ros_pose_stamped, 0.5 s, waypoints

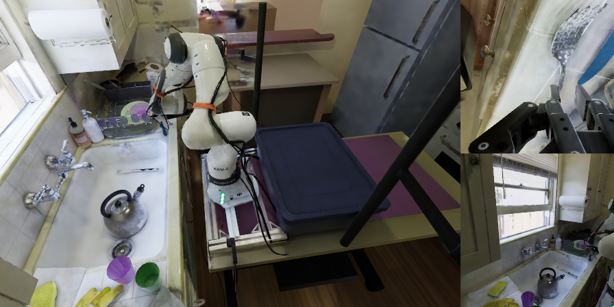R 279 -627 46, 31 -40 -86, 90 43 12, 24. Camera 49 618 865, -10 -72 -69, -99 14 0
pose: {position: {x: 0.2789, y: -0.6267, z: 0.0461}, orientation: {x: 0.529, y: 0.808, z: -0.086, w: 0.246}}
gripper: {position: 0.0239}

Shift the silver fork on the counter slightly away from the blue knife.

pose: {position: {x: 0.2822, y: -0.6363, z: 0.0259}, orientation: {x: 0.535, y: 0.803, z: -0.093, w: 0.245}}
gripper: {position: 0.0244}
